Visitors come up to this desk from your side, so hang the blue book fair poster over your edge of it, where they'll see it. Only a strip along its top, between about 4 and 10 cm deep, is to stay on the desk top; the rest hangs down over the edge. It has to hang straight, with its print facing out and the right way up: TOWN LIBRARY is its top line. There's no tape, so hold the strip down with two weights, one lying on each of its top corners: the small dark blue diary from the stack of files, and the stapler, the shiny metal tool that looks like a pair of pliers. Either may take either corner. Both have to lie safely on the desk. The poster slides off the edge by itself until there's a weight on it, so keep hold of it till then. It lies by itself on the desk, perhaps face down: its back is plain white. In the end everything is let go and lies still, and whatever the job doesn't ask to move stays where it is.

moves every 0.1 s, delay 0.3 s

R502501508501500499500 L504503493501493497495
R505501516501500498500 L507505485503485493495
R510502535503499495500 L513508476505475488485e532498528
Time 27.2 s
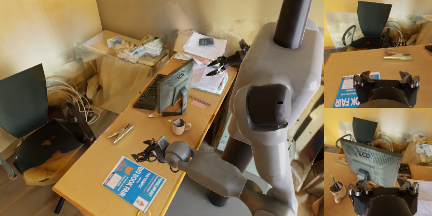C547 R562688498422560519524500597090e698619440 L467725394435559549561501580090e587674308

R514502550505499493500 L515510467506467486488e536497540
R515501560506499492500 L519510467506466485481
R515502561505499491500e494485545 L519510466506466484487
R515501563506499491500e493480547 L517509466506466485481e495502499
R517504561506498490500 L516509469506467485487e488506497
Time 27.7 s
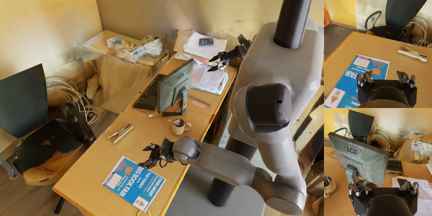C547 R568690516428566521523494597090e697618450 L474731381433571521514485598071e599674321

R518504560505499491500 L516509469506468485481
R517504561505499491500 L514509468506467486487
R517504561505499491500e485482539 L515510467505465486481e481510506
R516503561505499491500e483481538 L515510467505466485487e477511504
R517504560505499490500 L511515472505473488486
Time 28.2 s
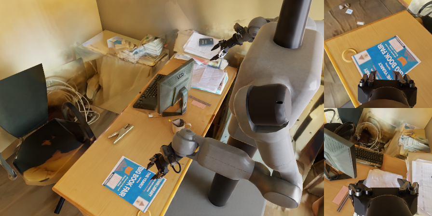C547 R577691547439575527520482596090e692612470 L484737362454588492448480583043e597676327

R516503561505499491500 L507519476503478491492
R516503560505499491500 L507520488501488494495e489502490
R516503561505499491500 L501516497500497499500e489499477
R515503560505499491500 L501510499
R516503561505499491500 L502505500
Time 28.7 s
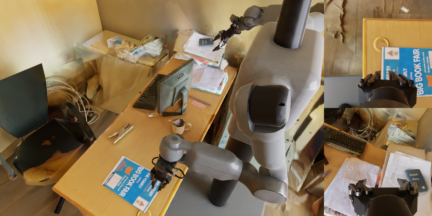C547 R586693574450581532515472595090e685606486 L489744350478596483415489551025e591679330

R513503554505499492500 Le489498477
R512503548504500493500 Le485496469
R508504531502499495500
R506503520501500496500 L502501501
R503503509 Le489497480
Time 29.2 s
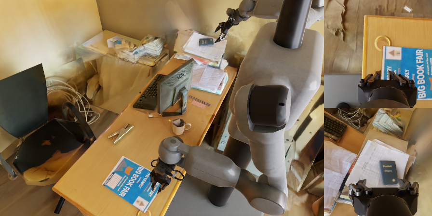C547 R595694606462584539508461592090e672603500 L489747350478596483414489549024e586679320

R501502503 Le488496479
R501502499
R502502499 L502500501
R501502499
R501502499
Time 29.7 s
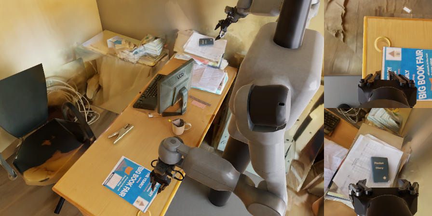C547 R596694611465585540507460591090e667602505 L489747350478596482414489550024e584678315

hold
hold
hold
hold
hold
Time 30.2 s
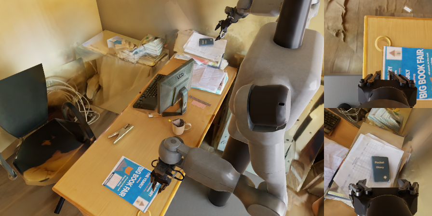C547 R596695611465585540507460591090e666602505 L490747350478596482414490550024e583678314

R493509505498500500500 L500512501501501500500
R486517509496500499500 L500523502501502499500
R481521511495500498500 L502524499e489497484
R480522511495500498500 L500518499e486496480
R483521511496500498500 L498511499
R486519510496500498500 L500509501
R490517508497500498500 L499505501e492497490
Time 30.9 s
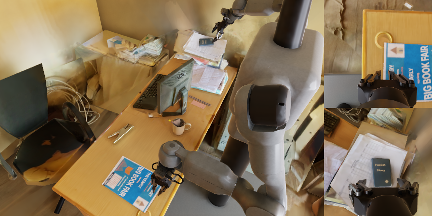C547 R591702614466587535508466594090e658601511 L490754350479596484415490551024e581677311

R492515506 L499504500e490496487
R494513504 L499504500500501500494
R496512504 L500505500500501500494
R499507503500500499494 L500505500500500500488
R500503501500500499494 L501503500500500500490
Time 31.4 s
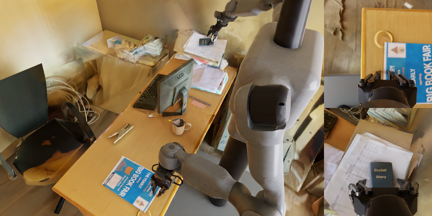C547 R585711618467590530507470595090e643601518 L490757350478596484415490552022e577676306

R500500501500500500488 L501503500500500500491e497499496
R500500500500500500488 L502502499500500500494e497499496
R500500500500500500488 L501502499500500499495
R500500500500500500488 L501502499499500499495
R500500500500500500488 L501502499499500500495
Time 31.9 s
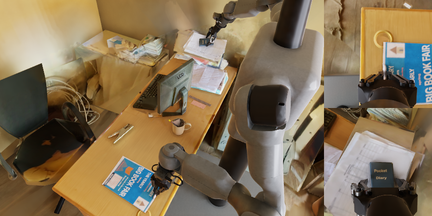C547 R585712619468590530507470595080e640602519 L489757350478596484415489551009e577675305

R500500500500500500488 L501502499500500500504
R500500500500500500488
R500500500500500500494 L501502499
R500500500500500500494
R500492498500500500494 L501501499
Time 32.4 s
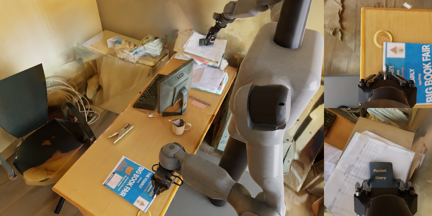C547 R585712619468590530507470595066e640602519 L489757350478596484415489552009e576675304

R501485496500500500504 L501500499
R500482497
R498487499
R498489499 L500500500e493498493
R498489498 L500499500e492497492
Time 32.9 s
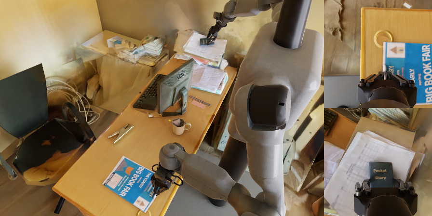C547 R586709617469590530506471595066e643601518 L490757350478596484415489552009e576675304

R498489499
R498490500
R499490500 L499499500
R499490499 L499498500
R499491499
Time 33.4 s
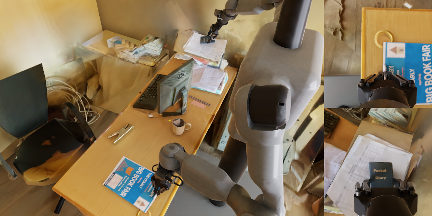C547 R586706616469590530507471595066e647601517 L490757350478596484415490552009e575674303

R498493500
R498495501
R498497501 Le496498496
R498497501 Le496499496
R498497501
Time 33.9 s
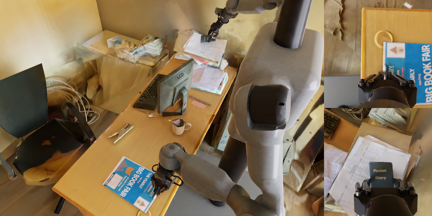C547 R586703615469590530507471595066e649600516 L490757350478596484415490552009e575674302

R499498501
hold
hold
R499499492499499501500 L500500499500504500500
R499498483498497502500 L499499498500509500500
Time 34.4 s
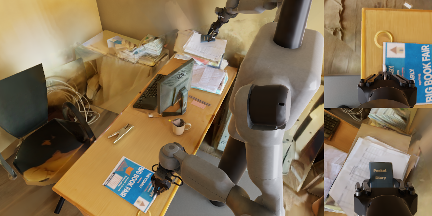C547 R586703615468590530507470595066e650601515 L490757350478596484415490552009e573673300

R499498464495495504500 L498499495500518500500
R499497450494493506500 L496499493500525500500
R500496442493492507500 L494499491499527500500
R500495439492492507500 L493499493499528500500
R499495439493492507500 L490500496499529500500
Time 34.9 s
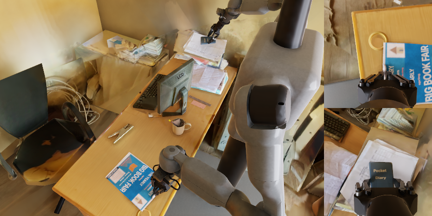C547 R584702602462590522501476597066e658601511 L488756349475596490431489571009e570669293

R499495439493492507500 L488501497499529500500
R499496438493491506500 L485502500499529499500
R499498439493491506500 L482501502499529500500
R497500438493490505500 L479501505500529501500
R497503438494490503500 L480502507499529500500e449474489
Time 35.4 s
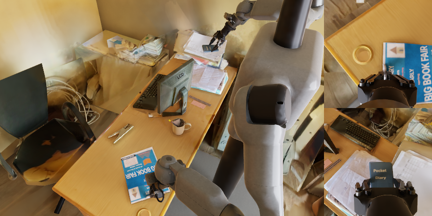C547 R583700571449586503487488598066e673604499 L482756349473596505479489597009e556657280

R495505437495489502500 L478502511499528500500e446475495
R494507437495488502500 L477501513499529500500
R492508437496487502500 L480502517499529500500
R491510437496487501500 L478502518499528500500
R489511438497486500500 L479502520499529500500e435467519
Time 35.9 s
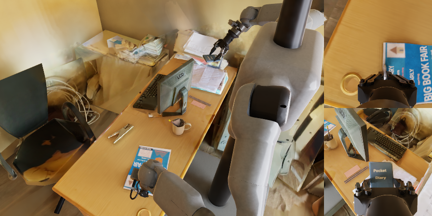C547 R579700540444582485469496595066e681604491 L472755356480596519534488593009e531645277

R487512439498485500500 L479501521498529501500
R484514438499484499500 L481501524498529501500
R483515437499484499500 L483501527499529501500
R483515436499484499500 L485501529499529501500
R484515437500483498500 L488501531499528500500
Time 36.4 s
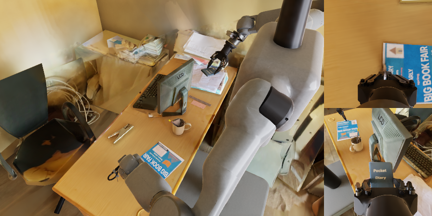C547 R572705511449581469446498584066e680603492 L463756370493596527578488562008e506635287

R483516437500484498500 L490500533500528501500
R482516437500485498500 L492500533500528501500
R483517437499486498500 L497501532499529500500e474493544
R482516438499487498500 L498501533499529500500e476493546
R483518439500488498500 L501501530499528501500
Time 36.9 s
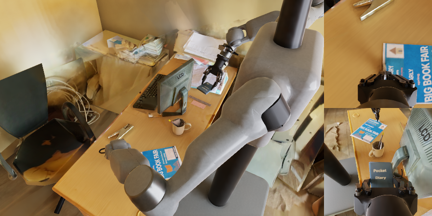C547 R563711485459582460428498569066e671601501 L459755386506596528598489517008e491634303

R482518439500489498500 L504501529500528501500
R483519439500491497500 L513501519500524500500
R482519440500492498500 L518500510499518501500
R482520440500493498500 L530501492499510500500
R481520442500494498500e417518508 L541500484500505499500
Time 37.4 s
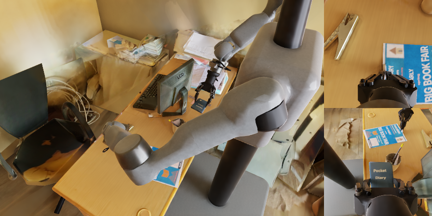C547 R549721455468584455417498556066e641602517 L463755404520596521591490460008e482632323

R479520443500495498500e419523500 L545501473
R480522445501496498500 L550501474
R478522444501497498500 L551500474
R478521444501498498500 L551500473
R478521446 L549501474e516501469
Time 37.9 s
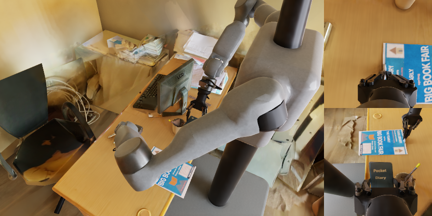C547 R538729432472585456414499551066e607610522 L478755396520596518587490452008e483630317

R479521447500498499500 L547501475e516501471
R482524455e449523469 L539501481
R484523459e454518469 L531501485
R490527470 L521502488
R492529474 L514502491
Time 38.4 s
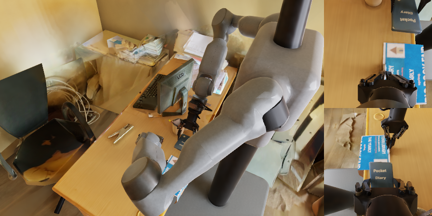C547 R524741407474586457414500551066e578627511 L502756382521596518587490452008e490629302

R496524481 L506502496
R497517485e482507482 L503501498
R498512490e484502487
R500511495
R500509498
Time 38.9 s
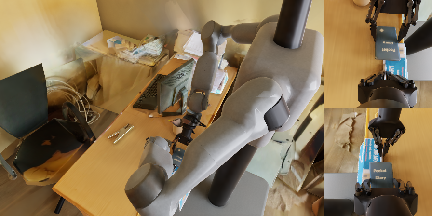C547 R519752397475587457413500550066e566634501 L508756379522596518587490452008e492629298

R502508498
R504505498501499499514 Le497496503
R504503498501499499513 Le497496503
R503502498500499500510
R503502500
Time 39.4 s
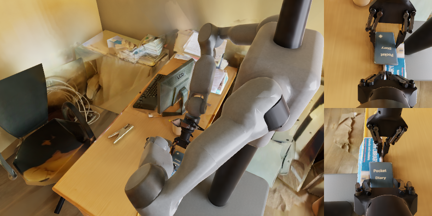C547 R518755396475587457413499550067e562635497 L508757379521596518587490452008e492629298

R504502500
R502502500
R502501500
R504490504
R506478508
